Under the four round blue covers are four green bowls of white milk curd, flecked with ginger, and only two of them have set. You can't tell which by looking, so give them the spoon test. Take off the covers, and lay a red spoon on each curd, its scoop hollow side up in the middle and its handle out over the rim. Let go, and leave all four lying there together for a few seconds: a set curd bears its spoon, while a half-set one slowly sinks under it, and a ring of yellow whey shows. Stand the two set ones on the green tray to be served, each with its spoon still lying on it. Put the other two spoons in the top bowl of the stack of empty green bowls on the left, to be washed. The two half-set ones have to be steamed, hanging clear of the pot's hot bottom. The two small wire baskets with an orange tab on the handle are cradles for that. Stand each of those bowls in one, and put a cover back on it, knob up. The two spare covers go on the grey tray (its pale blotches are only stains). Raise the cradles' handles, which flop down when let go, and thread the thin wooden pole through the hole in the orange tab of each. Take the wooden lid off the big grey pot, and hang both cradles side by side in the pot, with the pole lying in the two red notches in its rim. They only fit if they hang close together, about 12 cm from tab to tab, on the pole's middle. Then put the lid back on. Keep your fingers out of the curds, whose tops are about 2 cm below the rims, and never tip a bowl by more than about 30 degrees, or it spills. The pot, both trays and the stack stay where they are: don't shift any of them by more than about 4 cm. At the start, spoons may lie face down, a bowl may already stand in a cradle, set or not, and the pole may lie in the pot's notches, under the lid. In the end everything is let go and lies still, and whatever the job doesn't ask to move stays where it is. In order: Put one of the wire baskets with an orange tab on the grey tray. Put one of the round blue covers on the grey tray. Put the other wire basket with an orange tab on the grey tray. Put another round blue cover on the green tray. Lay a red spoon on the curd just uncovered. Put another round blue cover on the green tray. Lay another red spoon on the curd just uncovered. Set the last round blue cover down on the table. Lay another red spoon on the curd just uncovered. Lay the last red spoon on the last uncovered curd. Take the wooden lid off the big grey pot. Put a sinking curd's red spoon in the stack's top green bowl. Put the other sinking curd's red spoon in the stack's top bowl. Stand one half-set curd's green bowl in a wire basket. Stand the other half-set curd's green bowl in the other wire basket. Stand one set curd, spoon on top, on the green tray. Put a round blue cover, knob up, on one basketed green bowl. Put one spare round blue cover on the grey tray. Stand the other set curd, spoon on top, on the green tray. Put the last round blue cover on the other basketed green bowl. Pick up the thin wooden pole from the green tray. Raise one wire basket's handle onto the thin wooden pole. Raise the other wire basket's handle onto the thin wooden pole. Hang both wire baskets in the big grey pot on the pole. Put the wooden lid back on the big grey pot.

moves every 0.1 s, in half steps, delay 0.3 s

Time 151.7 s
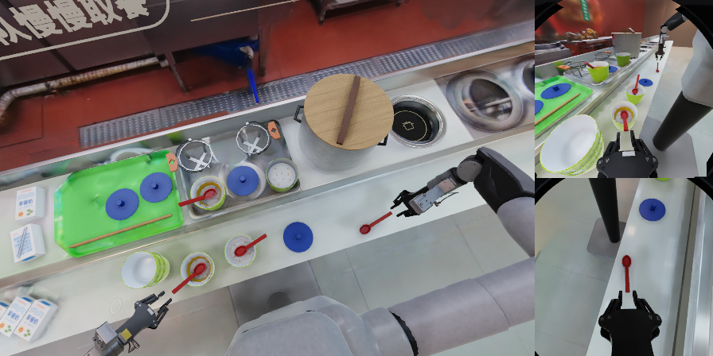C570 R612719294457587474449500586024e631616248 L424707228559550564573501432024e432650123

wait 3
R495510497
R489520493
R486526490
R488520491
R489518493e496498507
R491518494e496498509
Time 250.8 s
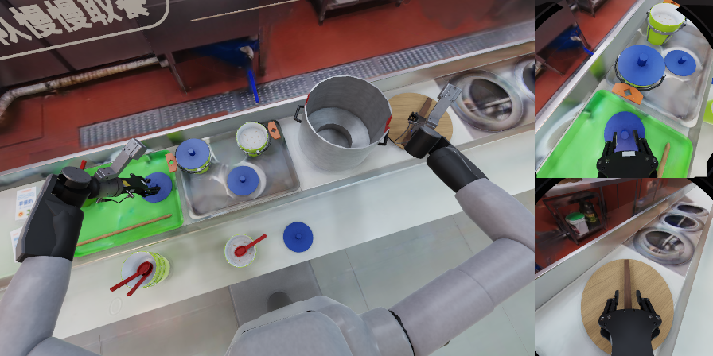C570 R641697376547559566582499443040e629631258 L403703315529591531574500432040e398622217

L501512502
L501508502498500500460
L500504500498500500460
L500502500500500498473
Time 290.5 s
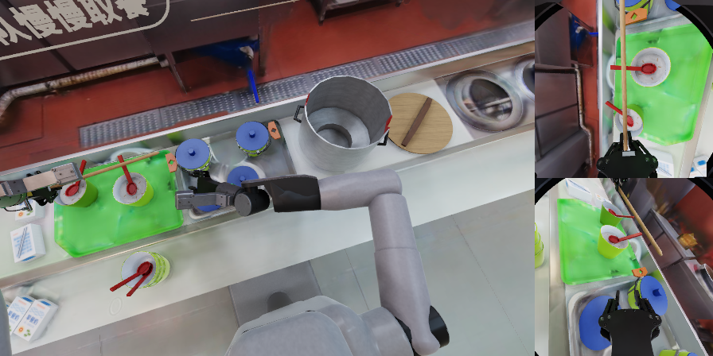C570 R437692316425551542507443582035e567645292 L349672305485591539531542415010e398610207

R478478530551488480500e446442484
R487482519532492487500e468464490
R494492509512498495500e485484494
R497498503
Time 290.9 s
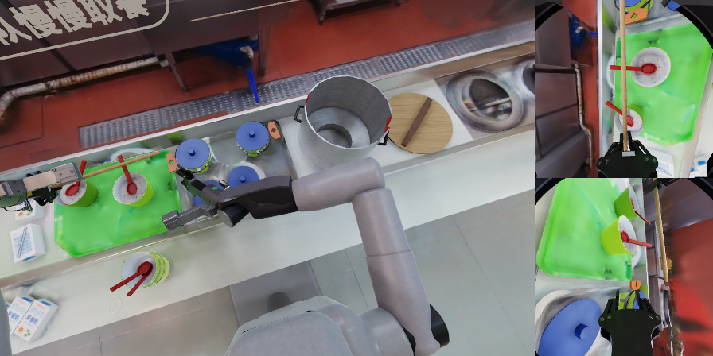C570 R430691320429545554483414548035e552631292 L349672305485591539531542415010e398610207

hold
hold
hold
R492504508502500500505
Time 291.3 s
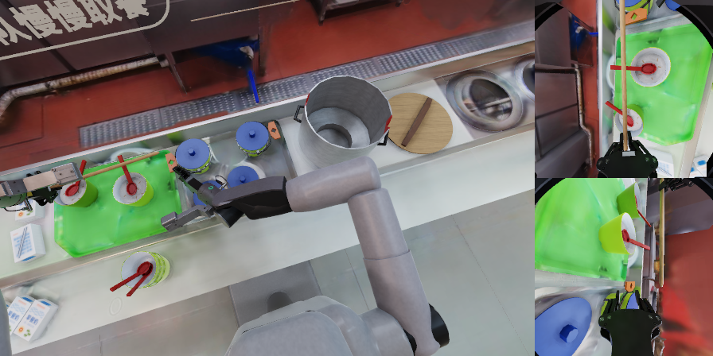C570 R429689322430542557479411540035e548627290 L349672305485591539531542415010e398610207

R482508514502502500505
R478514515
R479514509 Le491520496
R480508514495504505500 Le491522496
R477504517493508511500 L504502501
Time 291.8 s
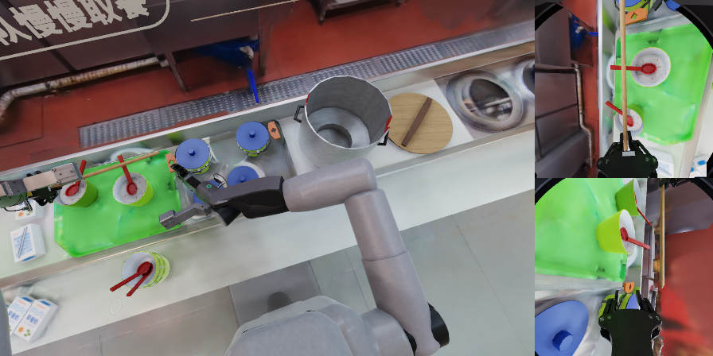C570 R427690324430542558479410539039e546628290 L349672305485591539531542415010e398611207

R477502517493510513500e492546500
R490494508487514519500e505552503
R501486502481518526500
R508480502481520528500
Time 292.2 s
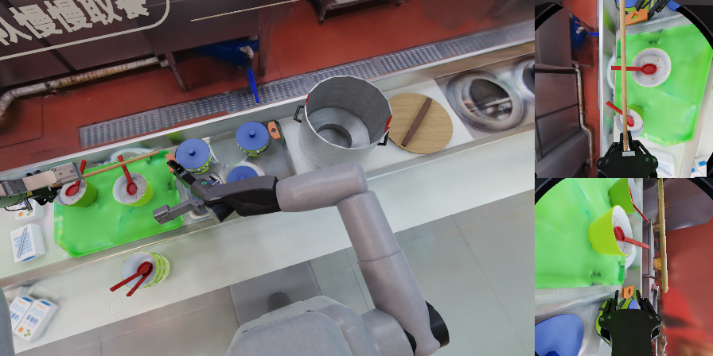C570 R422691328431540560485411542040e543632289 L349671305485591539531542415010e397613206

R510480501480520530500
R510480501478520530500
R514482503479520528500
R514480503481520528494
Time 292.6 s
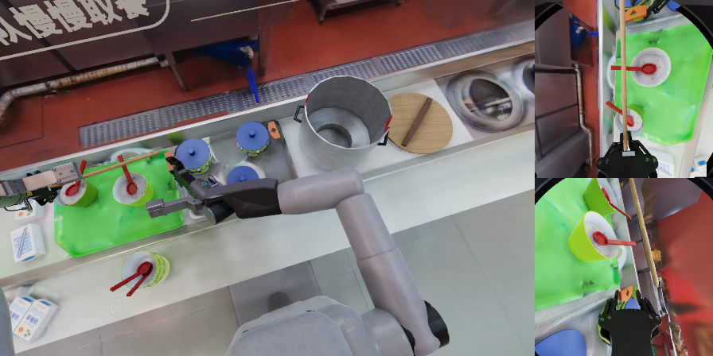C570 R422687329432534564507415552040e545641290 L349671305485591539531542415010e397613206

R516482504480520530494
R517484504480520530500e511558488
R519486505480520530500
R521488505478520530500
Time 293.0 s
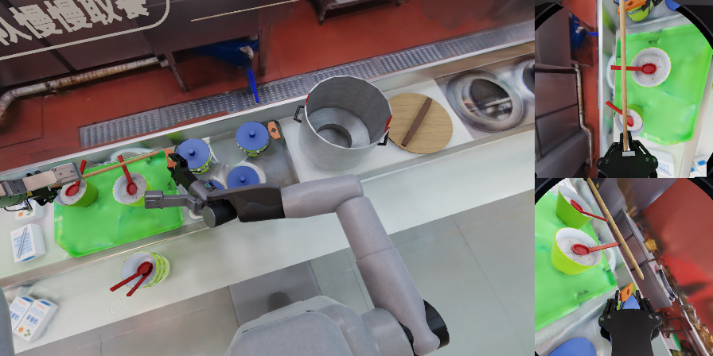C570 R425682330435530570531427560037e547650289 L349671305485591539531542415010e397613206

R521488505480520530500
R523488508480522530494
R521492505481520528494
R520490503480520530500
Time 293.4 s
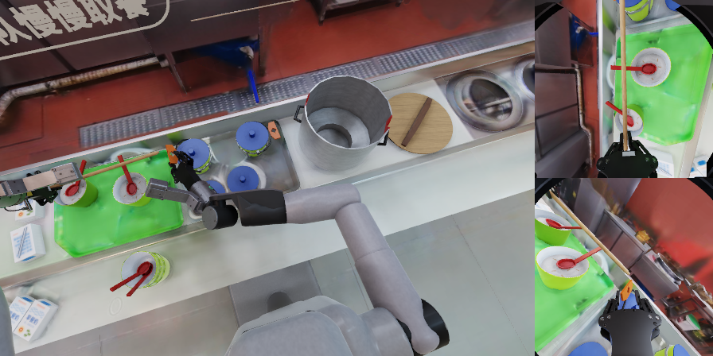C570 R429679331440526576554444563035e549660287 L349671305485591539531542415010e397613206

R521490505480520530500 Le496510499
R521494505480520530493 Le496510499
R523494506480520530493
R514498501487510517495
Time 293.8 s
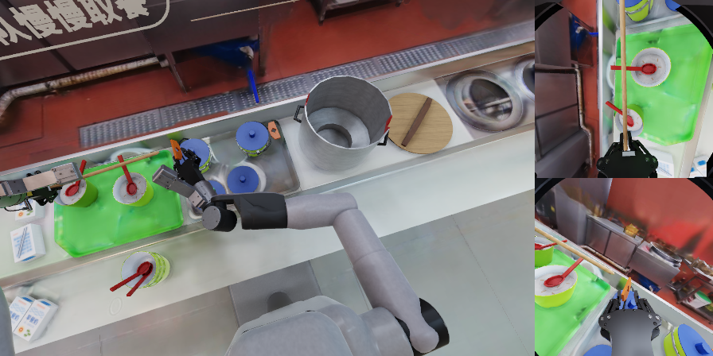C570 R434676333447525581573465559029e549668283 L349671305485591539531542415010e396613206

R510500501490508514500 L510502502
R514498503489512518500 L517506504
R516498504489512518500 L518504509
R508500500493506511500 L511498507
